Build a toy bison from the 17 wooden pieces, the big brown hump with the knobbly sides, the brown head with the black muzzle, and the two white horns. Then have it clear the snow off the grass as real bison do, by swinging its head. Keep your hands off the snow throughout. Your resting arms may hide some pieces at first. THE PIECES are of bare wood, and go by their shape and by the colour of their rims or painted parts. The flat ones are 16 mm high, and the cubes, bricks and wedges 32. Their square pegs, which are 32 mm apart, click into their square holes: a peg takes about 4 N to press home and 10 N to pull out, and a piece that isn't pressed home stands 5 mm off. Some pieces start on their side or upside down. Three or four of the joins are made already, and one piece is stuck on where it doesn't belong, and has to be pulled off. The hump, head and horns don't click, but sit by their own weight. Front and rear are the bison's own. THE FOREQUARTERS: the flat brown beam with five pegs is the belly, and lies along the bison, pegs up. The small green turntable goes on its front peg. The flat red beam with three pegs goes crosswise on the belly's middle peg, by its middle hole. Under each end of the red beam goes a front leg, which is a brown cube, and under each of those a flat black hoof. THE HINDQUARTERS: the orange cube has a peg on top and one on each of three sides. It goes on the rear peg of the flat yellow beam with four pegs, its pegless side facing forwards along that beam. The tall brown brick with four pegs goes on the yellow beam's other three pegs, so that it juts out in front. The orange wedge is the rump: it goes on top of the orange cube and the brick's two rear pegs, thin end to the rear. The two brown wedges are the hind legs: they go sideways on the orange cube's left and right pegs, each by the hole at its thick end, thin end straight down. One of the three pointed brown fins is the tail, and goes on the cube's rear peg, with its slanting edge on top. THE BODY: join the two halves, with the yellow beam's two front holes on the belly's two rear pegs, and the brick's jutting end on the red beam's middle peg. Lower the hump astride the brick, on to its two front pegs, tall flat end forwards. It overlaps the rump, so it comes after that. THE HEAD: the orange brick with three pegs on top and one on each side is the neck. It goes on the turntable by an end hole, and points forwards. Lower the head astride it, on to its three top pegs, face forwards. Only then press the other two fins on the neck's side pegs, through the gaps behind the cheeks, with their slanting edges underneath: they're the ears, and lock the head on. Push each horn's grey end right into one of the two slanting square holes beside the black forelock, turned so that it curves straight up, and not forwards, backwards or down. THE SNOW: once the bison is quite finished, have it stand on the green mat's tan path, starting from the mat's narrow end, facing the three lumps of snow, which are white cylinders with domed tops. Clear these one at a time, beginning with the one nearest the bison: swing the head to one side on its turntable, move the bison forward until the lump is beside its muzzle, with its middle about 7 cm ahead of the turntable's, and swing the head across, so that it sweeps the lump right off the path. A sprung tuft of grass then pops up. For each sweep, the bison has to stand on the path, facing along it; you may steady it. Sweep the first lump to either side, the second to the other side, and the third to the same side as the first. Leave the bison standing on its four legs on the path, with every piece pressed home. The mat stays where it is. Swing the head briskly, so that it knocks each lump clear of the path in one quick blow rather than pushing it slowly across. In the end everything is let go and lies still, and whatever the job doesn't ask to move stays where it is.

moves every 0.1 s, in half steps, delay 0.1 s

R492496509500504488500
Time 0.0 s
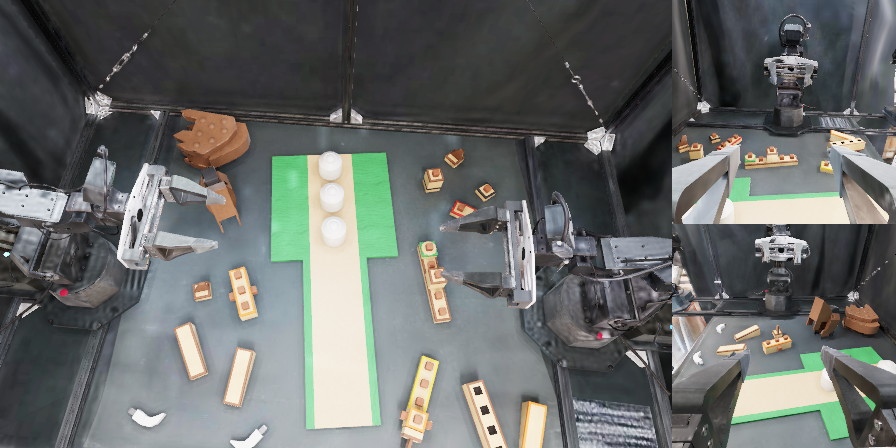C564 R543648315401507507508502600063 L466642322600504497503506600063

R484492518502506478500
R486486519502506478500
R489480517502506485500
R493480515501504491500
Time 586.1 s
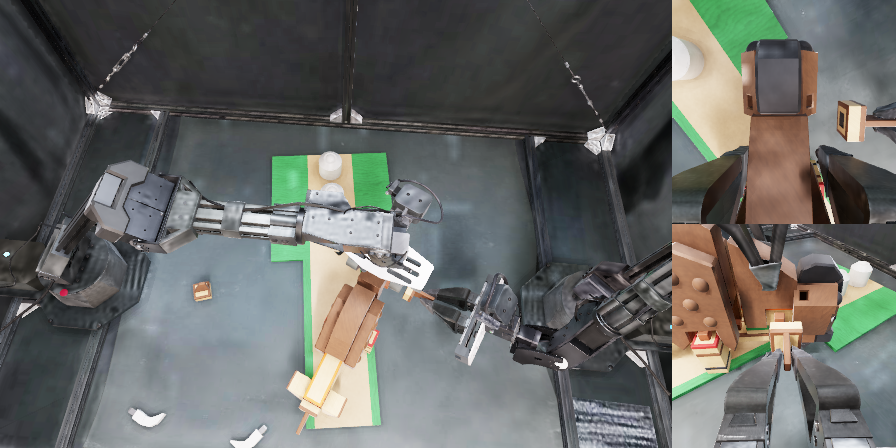C564 R544689310415527546549503587005 L523684319506599514412499548046

L499504513
L499504513500494500460
L499504513500494500460
L498504511500496500462
L498506511500496500462
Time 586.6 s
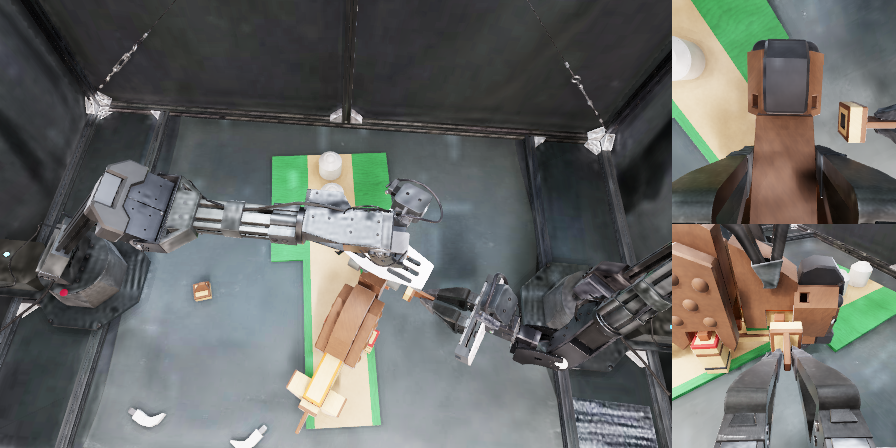C564 R544689310415527546549503587005 L523684319506599514412499547039

L498506511499496502462
L500504512
L498504511
L501504510
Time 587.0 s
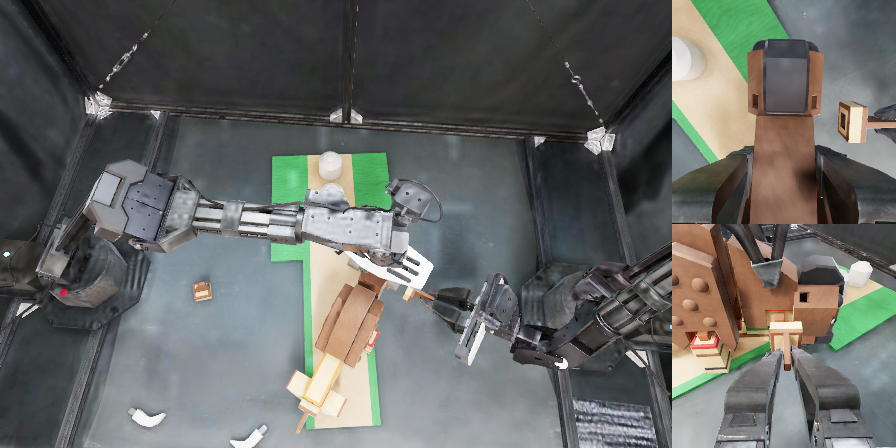C564 R544689310415527546549503587005 L523684319506599514412499547039

L501504510
L501506510
L501506510
L501504510
L501506510
L501506510
L501504510
L501506510
L501506510
L502506508
L502504508
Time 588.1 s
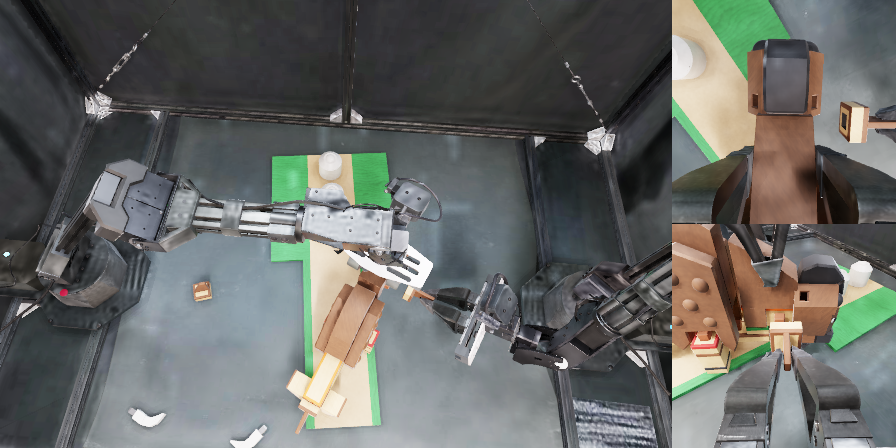C564 R544689310415527546549503587005 L522684319506599513412499547039

L500506507
L500506507
L500506507
L502506508
L502506508
L500506507
L500506507
L500506507
L502506508
R493504500 L502506508
R486506503 L500506507
R482508506502500501496 L500506507
R486506503 L500506507
R484502499 L500506507
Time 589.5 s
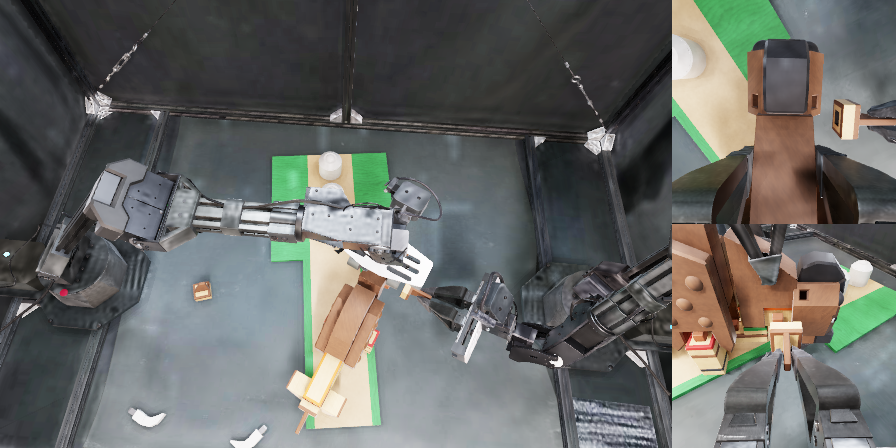C564 R543691312416527546549502587005 L523684319506599513412499547039

R482500498 L500506507
R479502499498502503496 L500506507
R479502499 L500506507
R485500498 L500506507
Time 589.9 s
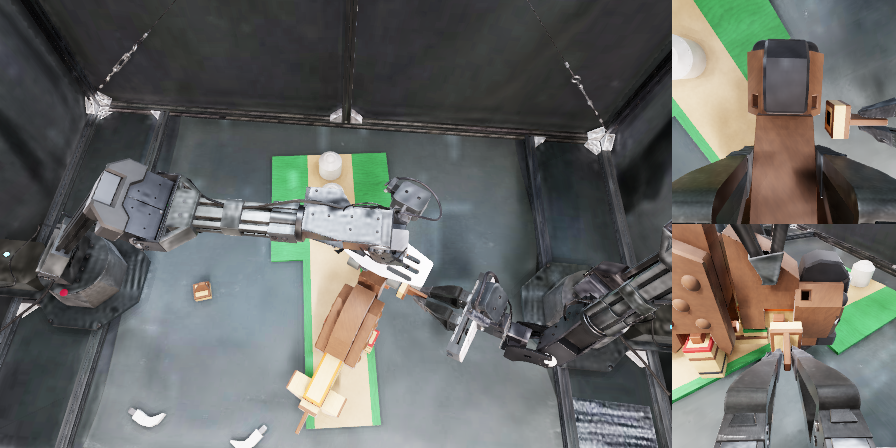C564 R541692312416527547549502587005 L523684319506599513412499547039

R488496497 L500506507
R490496496 L500506507
R493498496 L500506504
R493498496 L500506504
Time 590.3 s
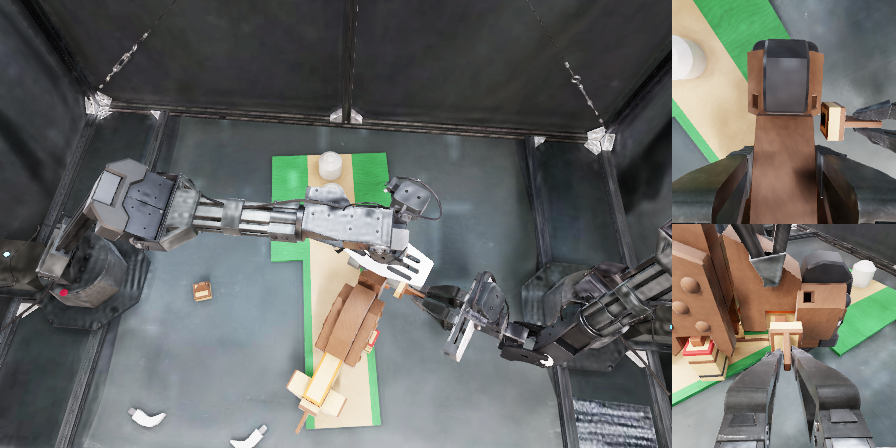C564 R541692312416526547549503587005 L523684319506599513411499546039

R493498496 L501502503
R493498496 L500504504
R493498496 L499504502
R493498496
R493496496
R493496496
R493498496
R495498497
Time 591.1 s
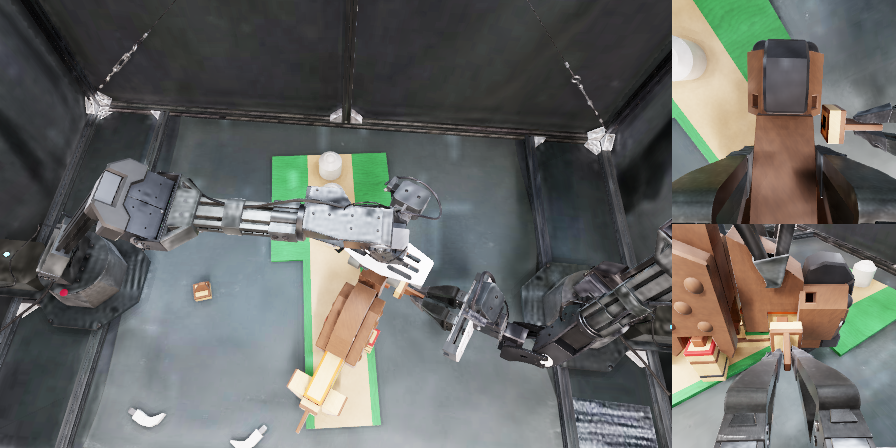C564 R540692312416526547549503587005 L523684320506599513411499546039

R495496497
R495498497
R495498497
R495498497
R495498497
R495498497
R497498498
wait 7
R495502504
R491504506
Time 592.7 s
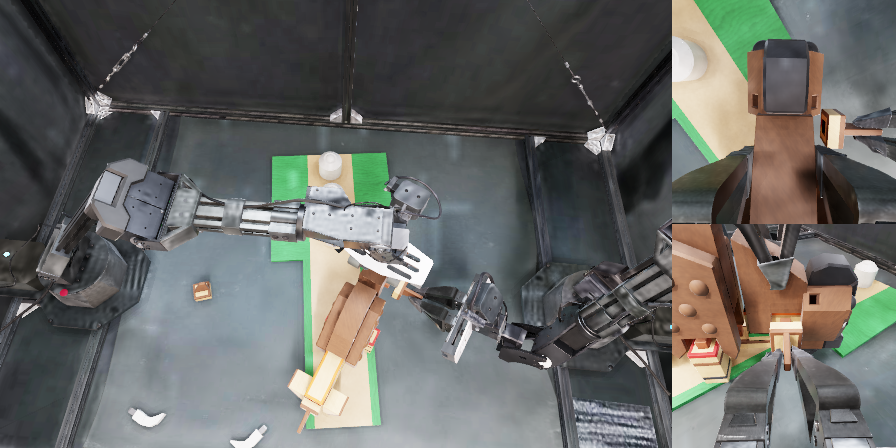C564 R540692312415526547549503587005 L523684320506599513411499546039

R490506508
R489506507
R493504503
R497504501
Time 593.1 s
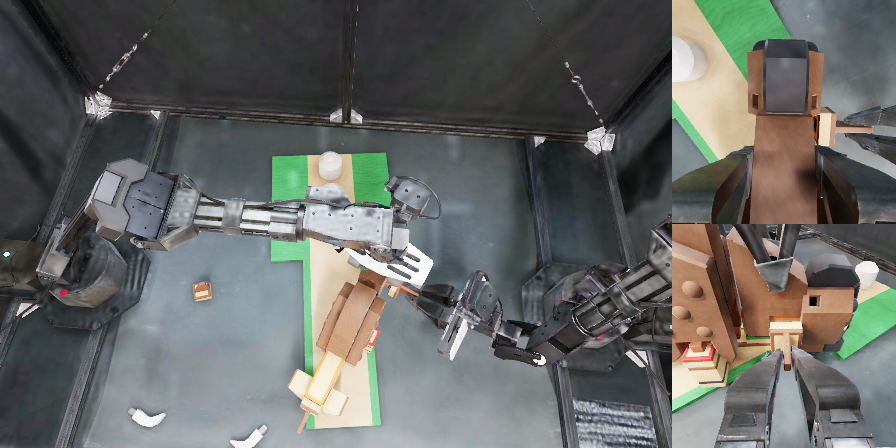C564 R538692313416526547549503587005 L523684320506599513411499546039

R494502501
R490500505
R490500505
R493500503
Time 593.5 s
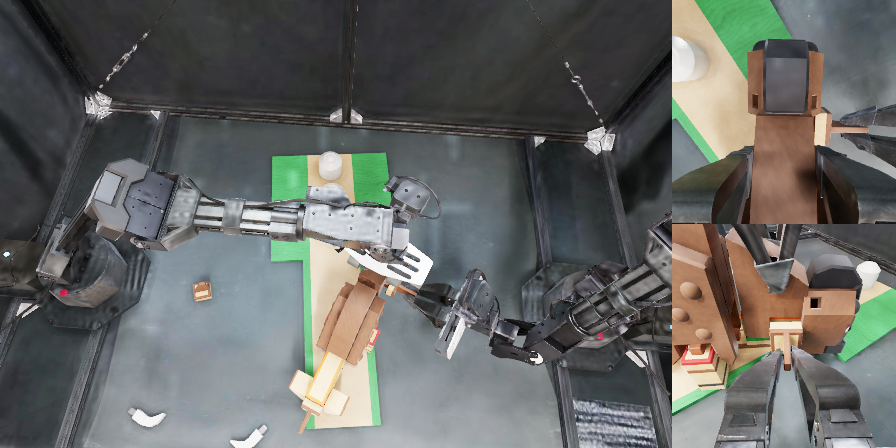C564 R537693313416526547549503587005 L522684320505599513411499546039

R494500501
L502500497
L502500497
hold
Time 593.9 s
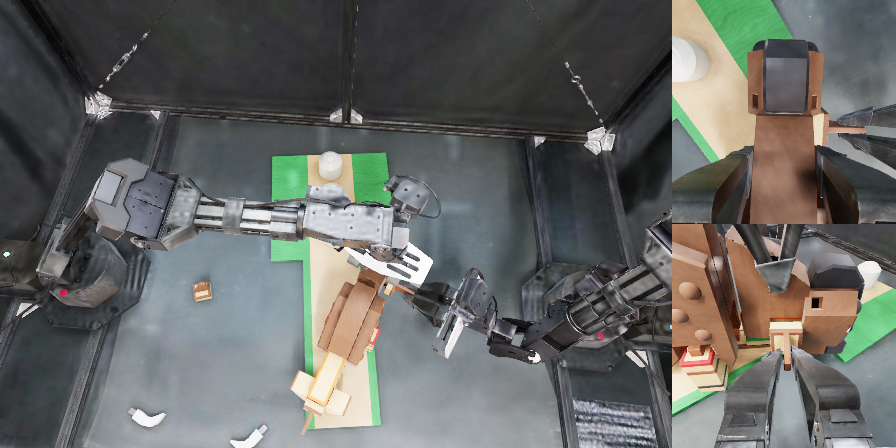C564 R537693314416526547549503587005 L522684320505599513411499546039

hold
hold
hold
hold
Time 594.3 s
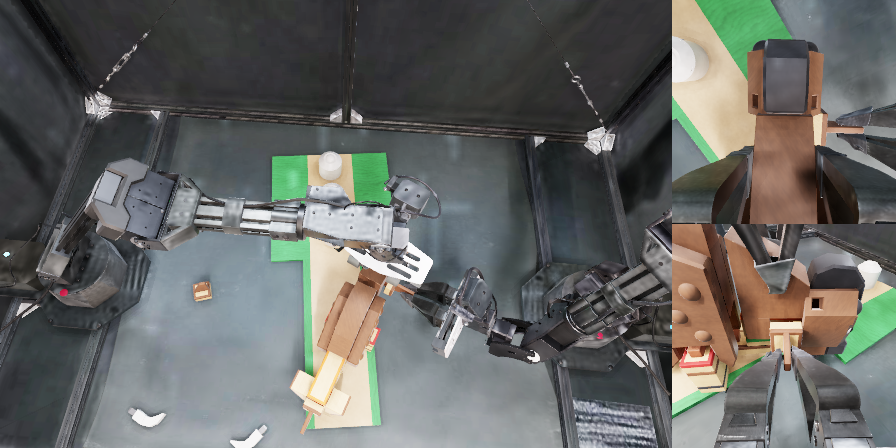C564 R536693314416526547549503587005 L523684320505599513411499546039

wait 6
R495496504 L504498486497502498490
R491494511501502503496 L508498472495504497490
R489492517 L509500459492506495490
R487490520502504504496 L511498448490506494490
R488490519501506503496 L511498453492506495490
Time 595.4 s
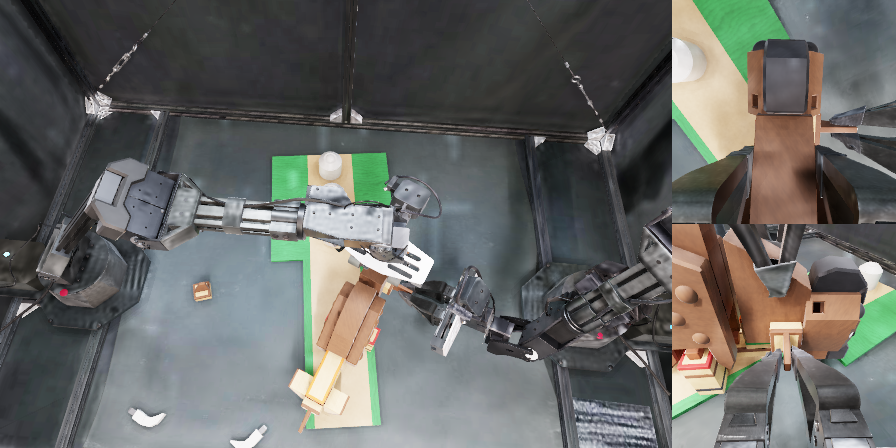C564 R536693314415526546549503587005 L523684320506599513411499546039

R491490518501506503496 L509496451492508495490
R492490516501504503496 L510498450492508495490
R493490515 L510496450493508493490
R494492510 L508498460494506494490
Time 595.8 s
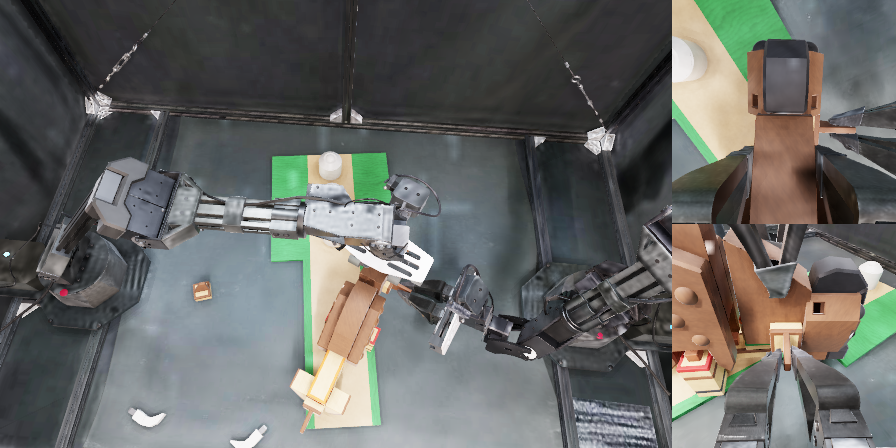C564 R535693315415527546549503587005 L523684321506599512411500545039

R495492508 L507496469496506495490
R496492507 L504496474498506496490
R495494504501502503496 L504496479499504497490
R496494502 L502496485
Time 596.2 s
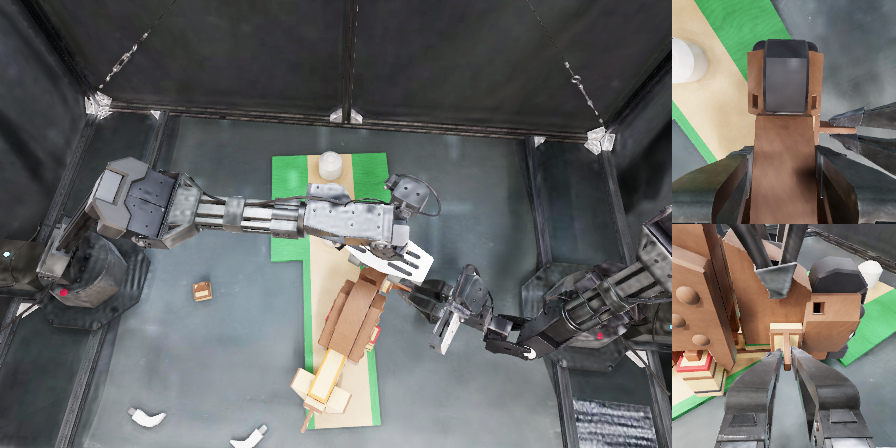C564 R535693315416527547549503587005 L523685321506599512411499545039

R496494500502500501496 L500498488500502500490
R498496499 L500498493
R498496499 L499498497502502501490
R498496499 L499496497
L499498494
L501498494
L500498496
L500498496
L500500496
L500498496
L500498496
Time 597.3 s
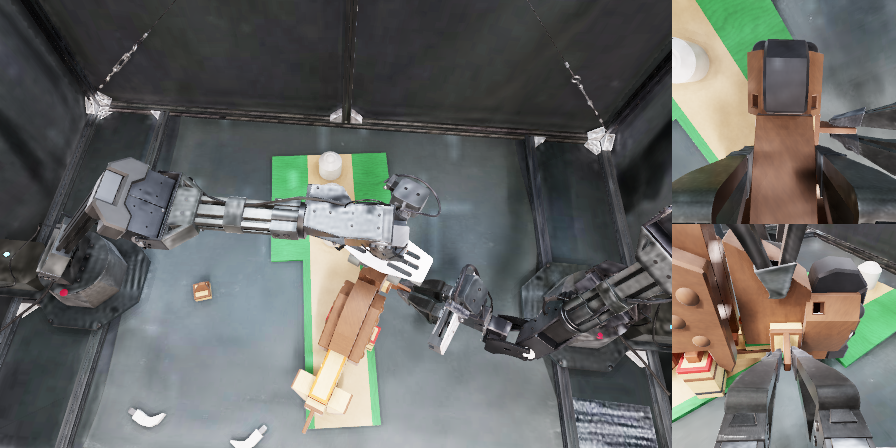C564 R535693315416526547550503587005 L523684321505599513411499545039

L500498496
L500498496
L500500496
L500500496
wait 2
R505502496498498499496 L501500503
R507506493499498497496 L499500509502498501490
R508508491499496497496 L498502511
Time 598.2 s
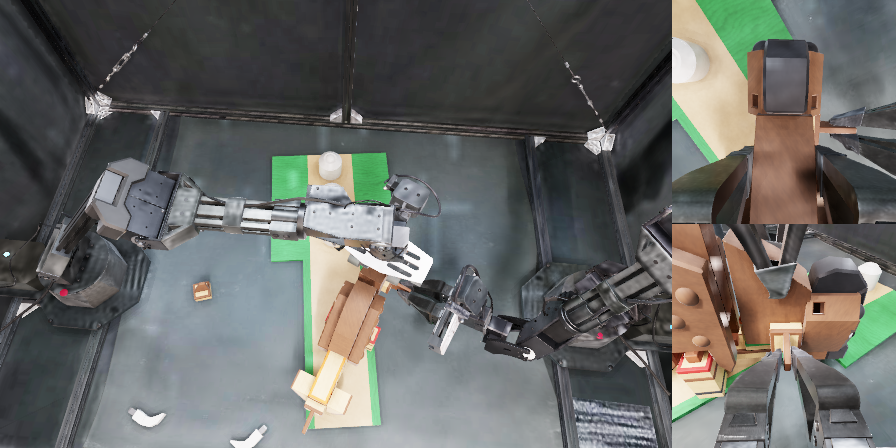C564 R535693315416526547549503587005 L523684321505599513411499545039

R508510486498496496496 L498500511
R507510488499496494496 L499500513
R507510488499496494496 L497500512
R505510489498494496496 L497500512
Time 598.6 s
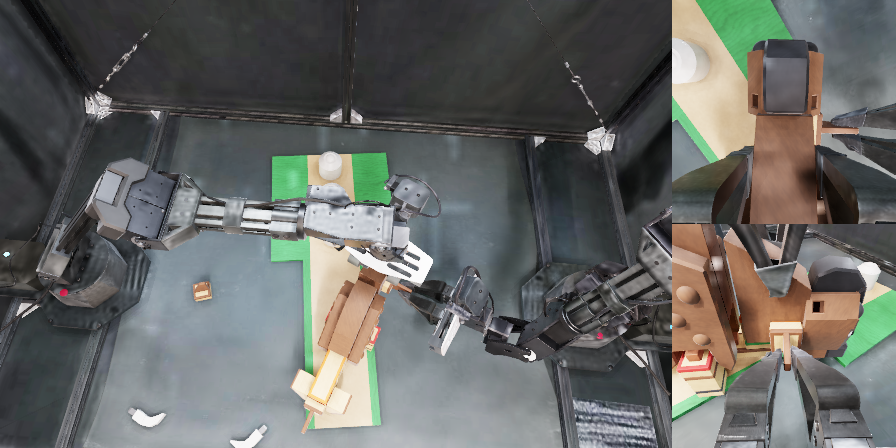C564 R535693315416526548550502587005 L523684321505599514411499545039

R505508489498494496496 L497500512
R505508489498494496496 L497500512
R506510490498494496496 L497500512
R506510490499494497496 L497500512
R506510490499494497496 L497500512
R506510490499494497496 L498502511
R505510489499494497496 L498500511
R505510489499494497496 L498500511
R505508489498494496496 L499500509
R506510490499494497496 L498502511
R505510489499494497496 L498500511
R506510490499494497496 L498502511
R501504498499498497496 L503500492498500499490
R499498506500500500496 L506498475495502497490
R494494513501502503496 L509498459492506495490
R493490519502504504496 L512498446488506493490
R494490517 L514498447490508494490
R493490515 L514498447490508494490
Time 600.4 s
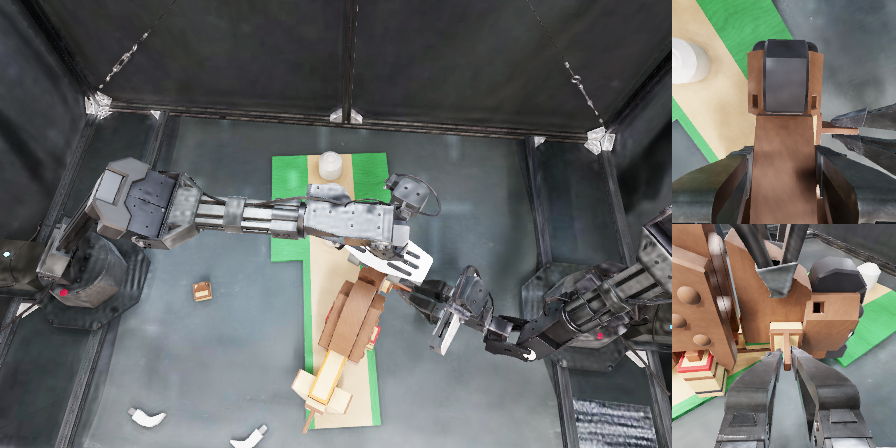C564 R535693315416526547550502587005 L522684321505599513411499545039

R493490515 L512498446491508492490
R493490515 L512498446491508492490
R493490515 L512498446493508493490
R495494511 L510498457494506494490
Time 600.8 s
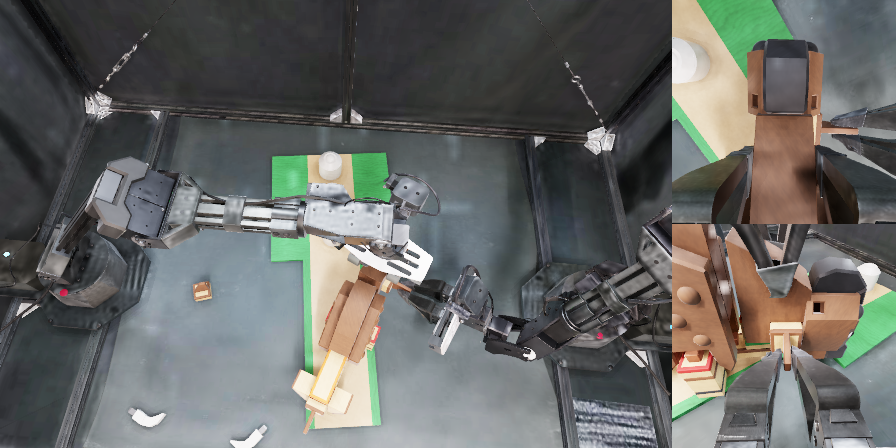C564 R535693315416526547550502587005 L522684321505599513411499545039

R497494508499502502496 L508498468496506495490
R496496507 L507500474497504498490
R497498505 L506500480
R498498503 L505500484499504497490
R498498503 L505500484
R499500502500500500496 L503500488501502498490
R498498499 L503500495
R499502497 L501500498502502501490
hold
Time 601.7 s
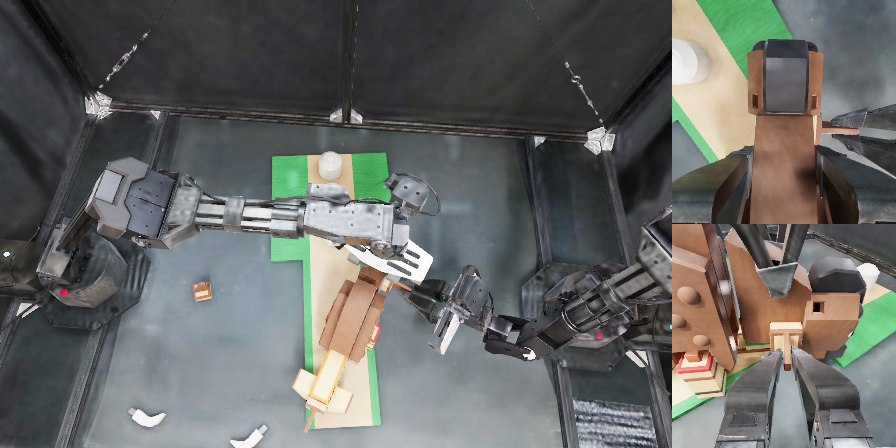C564 R535693315416526548550502587005 L522684321505599513411499545039

hold
hold
L502502497
L502502497
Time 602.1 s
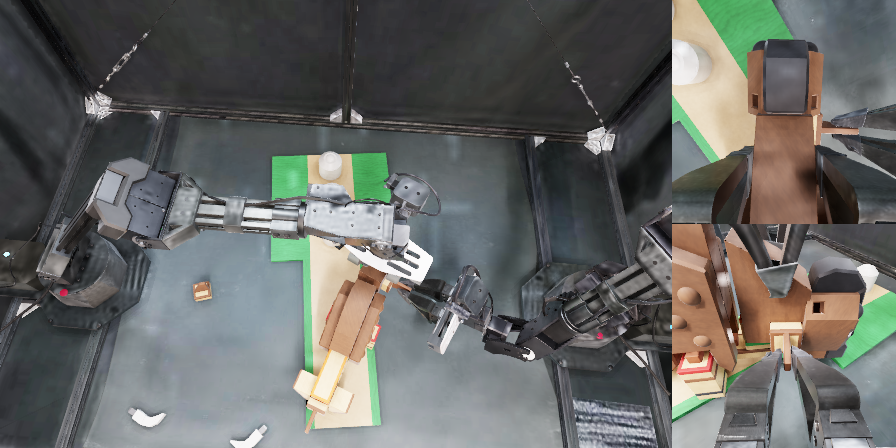C564 R535693316416526548550502586005 L522684321505599514411498545039

L500502496
L500500496
L500502496
hold
L502500497
L500502496
L500502496
L500502496
L502500497
L500502496
L500502496
R501500498498498499518 L500500496498500499514
R499500497498498499518 L502500497498500499512
R525492487498500499513 L498472492498500499510
R550486480 L494440482
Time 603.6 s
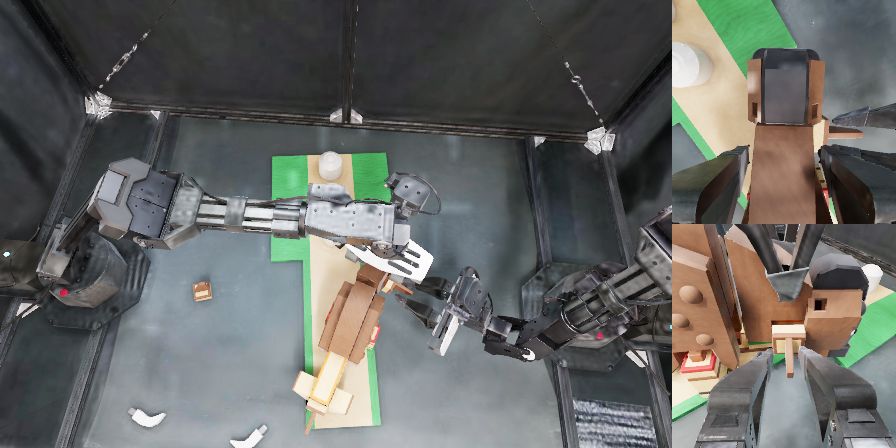C564 R535693314415526547549502587021 L522684322504599514411498545050

R547490485 L498442480
R547488492497500498500 L497436475498506496500
R549482500492502497500 L495424474498508496500
R540488499492502497500 L495436474498506496500
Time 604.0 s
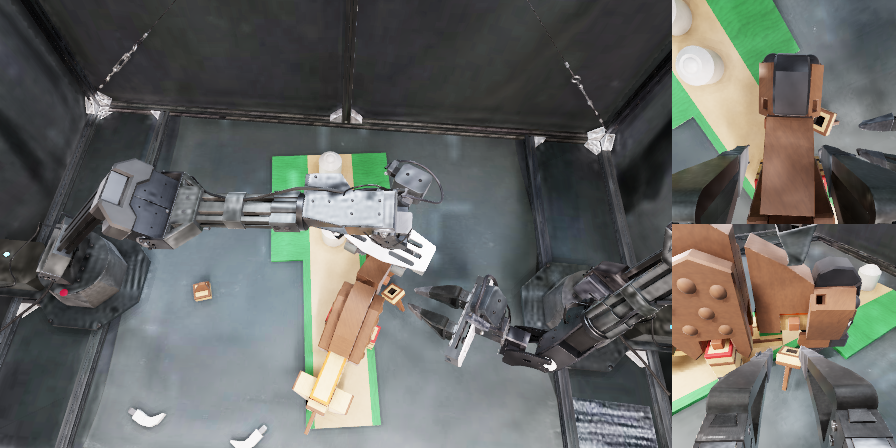C564 R540689310415525545548504588022 L522677323504599514410497544050

R528480504480498497500 L478434472495520492496
R520468513469494497500 L462426469494536491500
R509452520462492500500 L440420472491538492495
R499446528461492499500 L427432473492534495500
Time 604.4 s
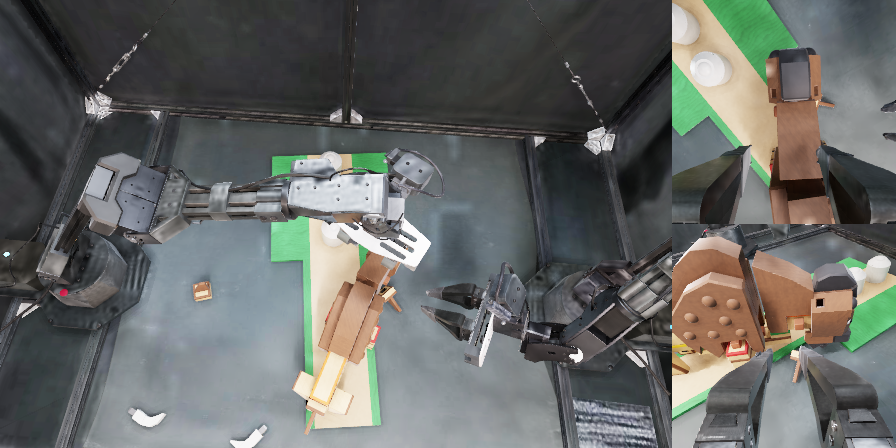C564 R544684307412530538544515589022 L519669322506599513415498553047

R484448537472492496500 L420454476493530500500
R467446538479492496500 L418468480493528503500
R473466528488494497500 L442478480494518501500
R466470528492494495500 L442486483494516501495
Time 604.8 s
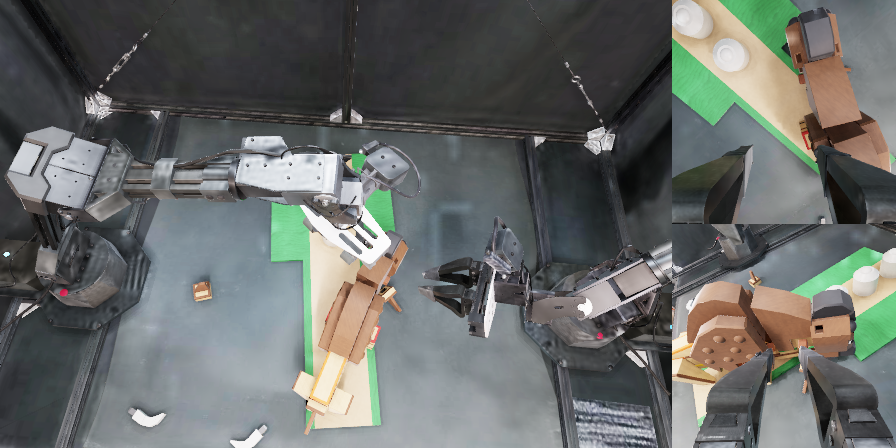C564 R540673313411537526539532587022 L506661321506599509427498569044

R456470529496490491500 L430490484493518503495
R444470545499490490500 L420494485494520506500
R440476547499490490500 L417498486494520506500
R437482548499486490500 L416506488494520506500
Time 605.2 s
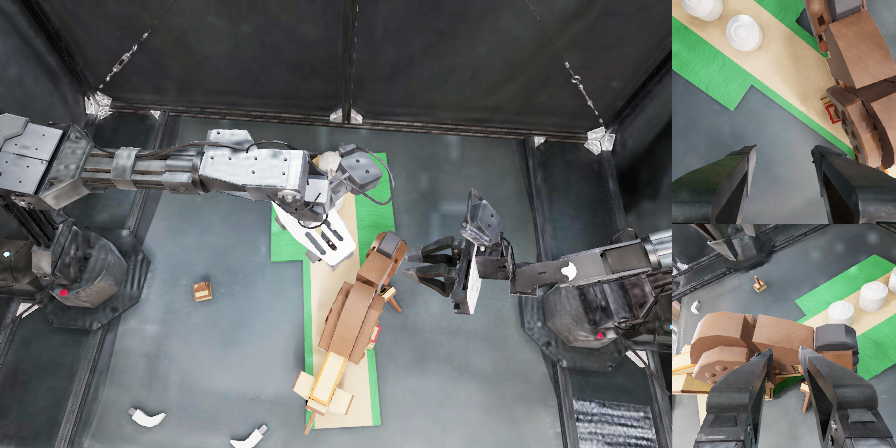C564 R534668317411541521535531588022 L496662321503600508434496575040

R435484547499484490500 L416510488492520505500
R435490547499480490500 L418514489492518505500
R437494548501478491500 L421518491491516506500
R437496548501476491500 L421524491493516507500
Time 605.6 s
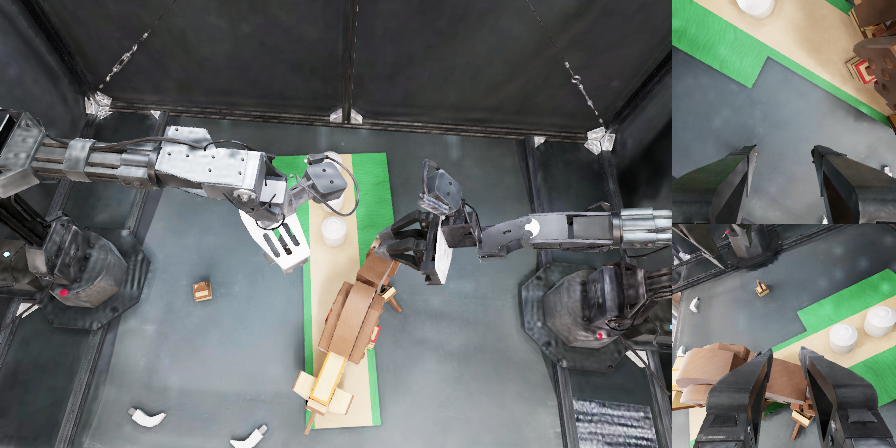C564 R522666324412546512527528592022 L482664321499600506444494583040

R436496550499476494500 L423526492493516507500
R436498550498474496500 L424530490491516506500
R436500550498472499500 L425534491490516508500
R436504550496470502500 L428540490492514509500
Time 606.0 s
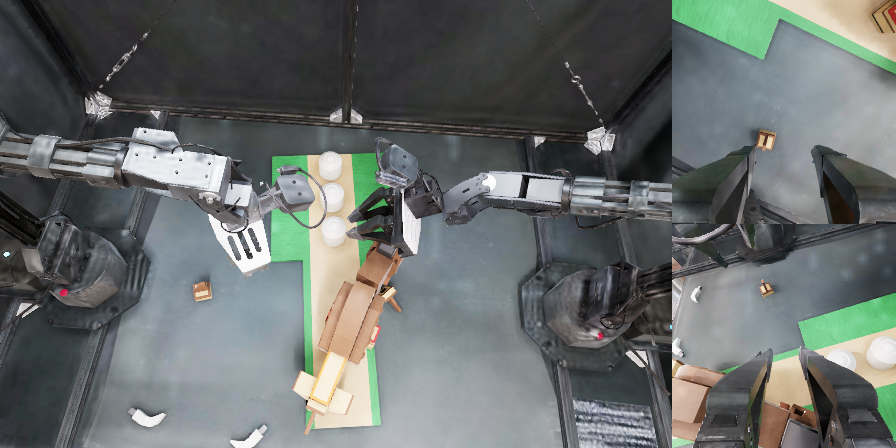C564 R509666333414551497511525596022 L467670321493600504454494589040

R437504548495468504500 L428542490492514509500
R439508549496466507500 L433548491491516511500
R440506550496466510500 L435552490490516513500
R443510547496464514500 L440558491489514514500
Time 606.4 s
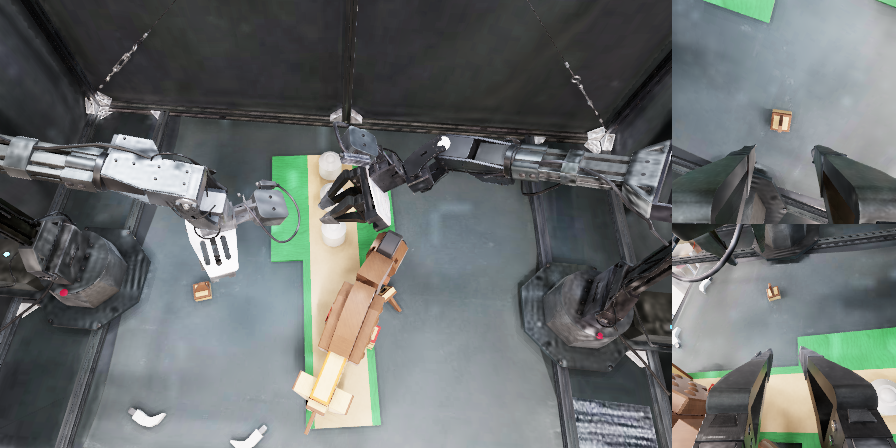C564 R496670340416551478490525596022 L455678322487599502464494593040

R444512545497462517500 L445562489488514516500
R448512545497462520500 L455568489488514519500
R452510543498462522500 L462574488486516522500
R460508538500464523500 L475578487489510517500
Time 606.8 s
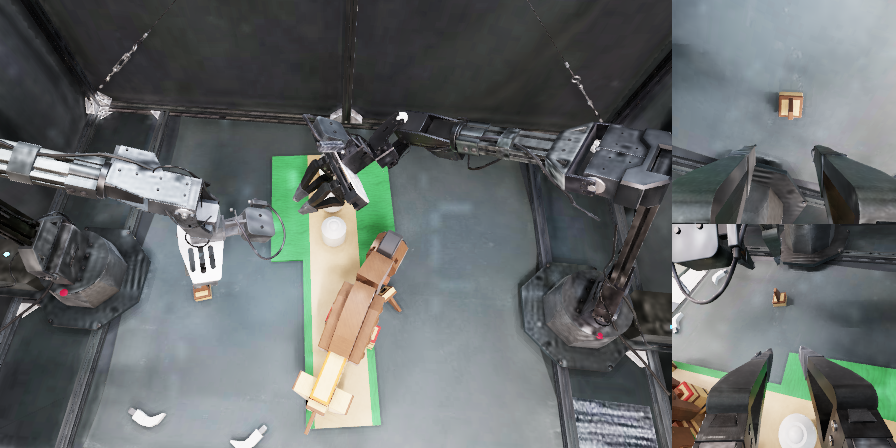C564 R486676347421545458465523591022 L447689322478597499474495597040

R465504533500468523500 L481572488494502510500
R477496526497476520500 L487556487494500506500
R481494523499478521500 L491534487495500504500
R484492525501480522500 L493516489
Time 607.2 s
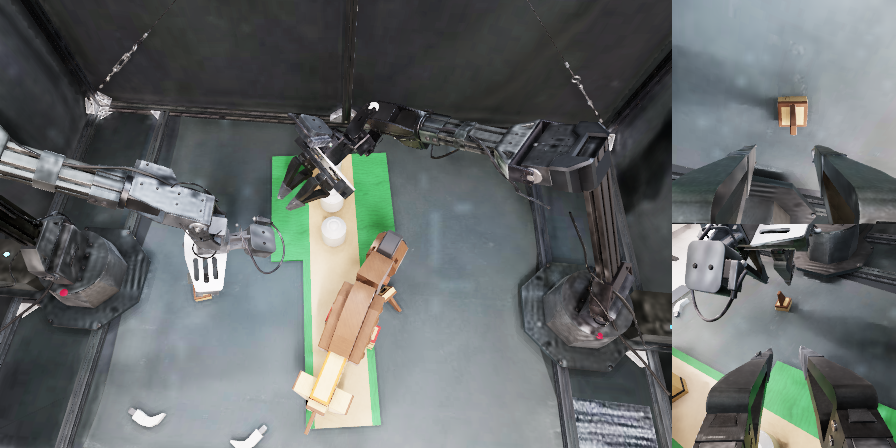C564 R479681350427538443445518582022 L445699322473596497478496598040

R485492524502482520500 L493508489
R492484521501488517500 L493508489
R494482517499490516500 L493506489
R495482516499488516500 L493506489
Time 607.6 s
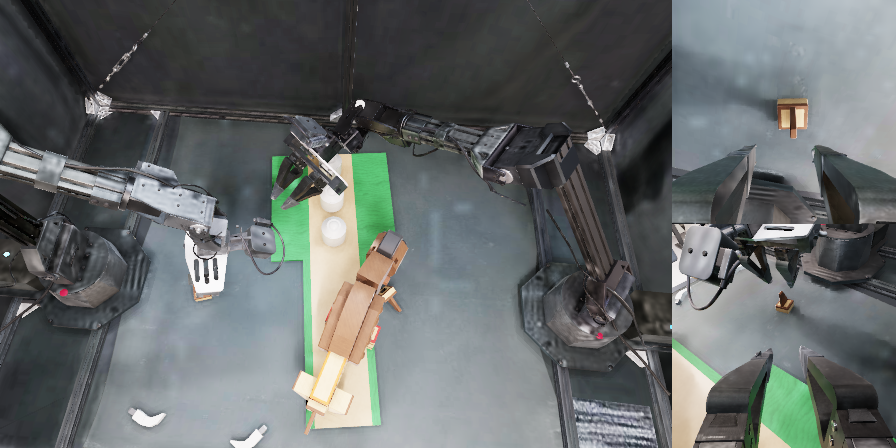C564 R476684352431534436436512576022 L445700322473596497478497598040

R496482518501490517500 L493506489
R496480518501490517500 L493506489
R496480518501490517500 L493506489
R497478517500492514500 L495506490
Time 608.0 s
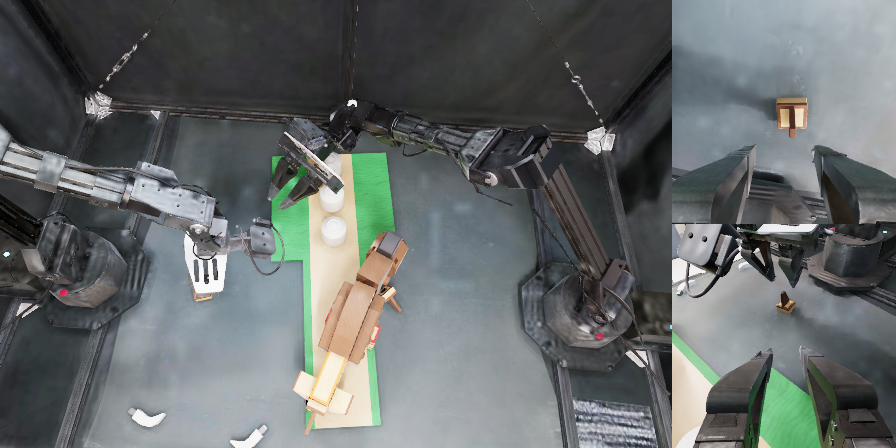C564 R474686353434531432430507571022 L444700322473596497478497597040

R502472515500496512500 L497504493
R503470514499500509500 L499502497
R506470513497500508500 L499502494
R506470513497502508500 L498502496
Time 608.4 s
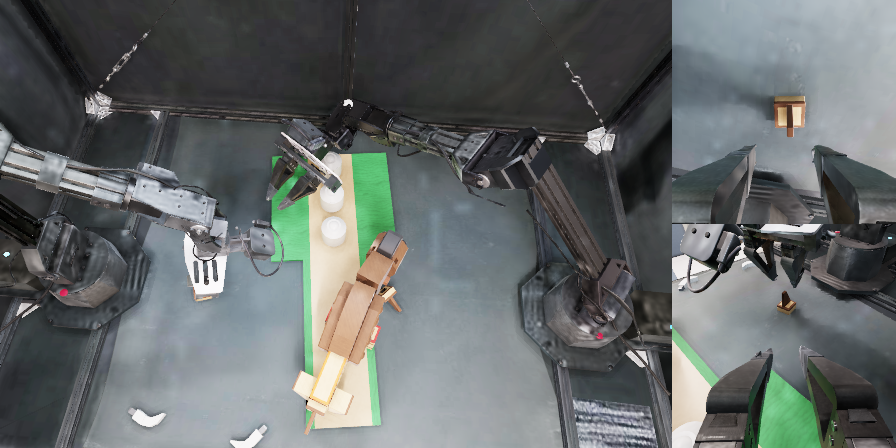C564 R473687353436530429427504568022 L444700321472596496477498597040

R506470513497502508500 L499502497
R503468514497502505500
R504466512497502505500 L500502496
R504468512497502505500 L500502496
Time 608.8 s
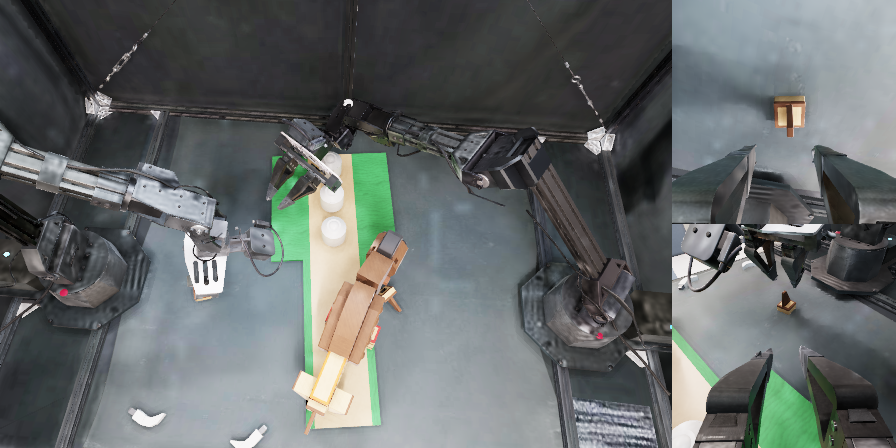C564 R473687353436529429426503568022 L444700321472596496477498597040

R504470512496502507500 L500500496
R506468513497502508500
R504468512496502507500
R504468512497502505500
R504468512496502507500
R504468512496502507500 L496518495
R504470512497502505500 L493532496500498500500
R504468512499502506500 L492536495
R504468512496502507500 L493524496
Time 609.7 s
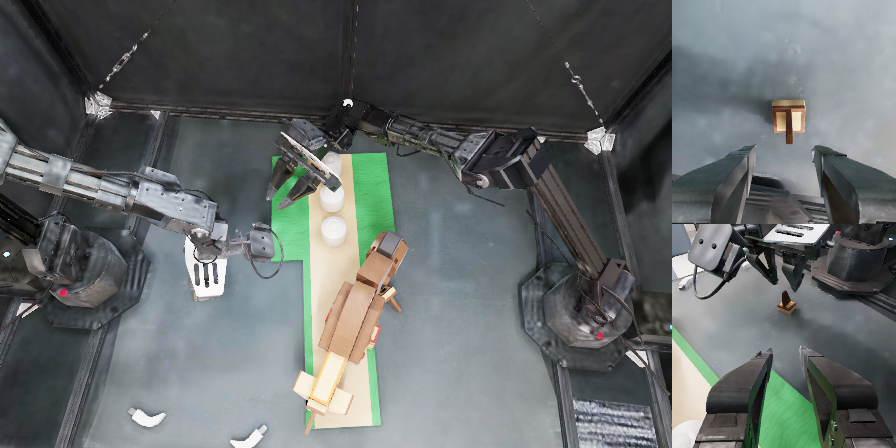C564 R473687353436529429426503567022 L443704321472596495477498597040

R504468512496502507500 L493520496
R504468512496502507500 L493520496
R504466512497502508500 L493520496500498500500
R504466512497502508500 L493520496
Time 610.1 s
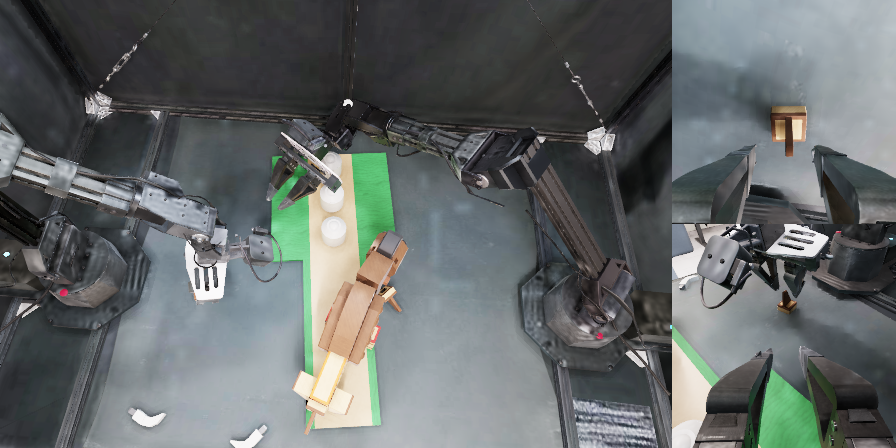C564 R473688353436529429426504567022 L442707320472596495477498597040

R504466512496502507500 L493518496
R504466512499504506500 L495518497
R504468512499502506500 L496518495
R504466512496502507500 L495512497
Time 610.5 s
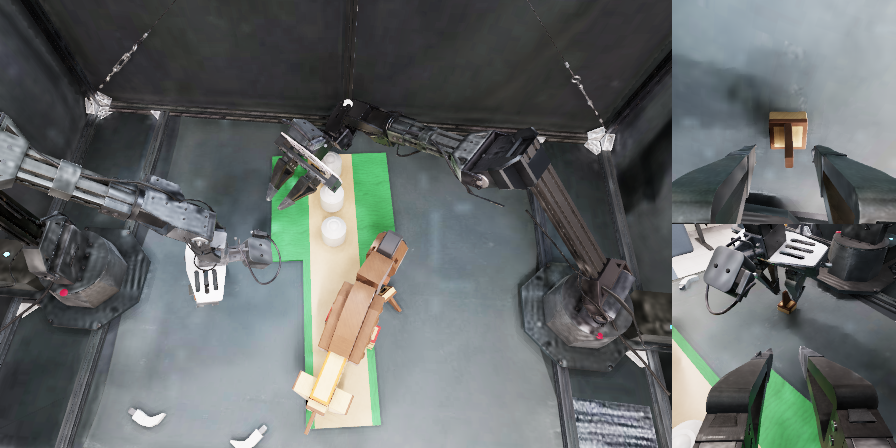C564 R473688353436529429426504567022 L442710320472596495476498597040

R504466512497502508500 L498506496
R504466512497502508500 L497502498
R505466515496504507500 L497502498
R504466512496502507500 L497502498
R504466512497502505500 L497502498
R504468512499502506500
R504468512499502506500 L497502498
R504468512496502507500
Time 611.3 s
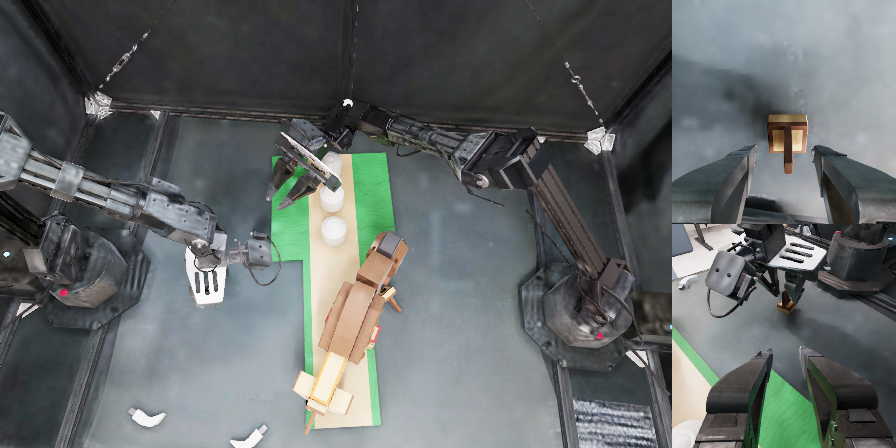C564 R473688353436529429426504567022 L442711320472596495476498597040

R504466512497502508500
R504466512497502508500
R504466512496502507500
R504466512497502505500
R504466512497502508500 L500498500500498500461
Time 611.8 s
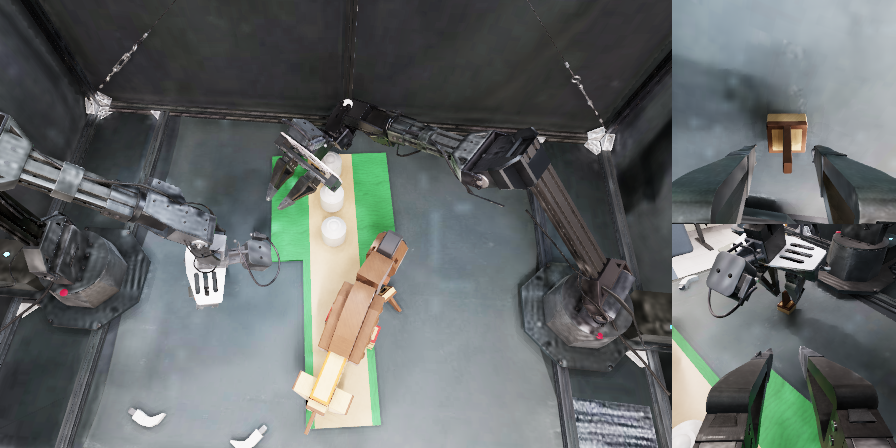C564 R473687353436529429426504567022 L441711320472596495476498597040

R504468512499502506500 L500498500500498500461
R504468512497504505500 L500500500500500500476
R504468512496504507500
R504466512497502508500
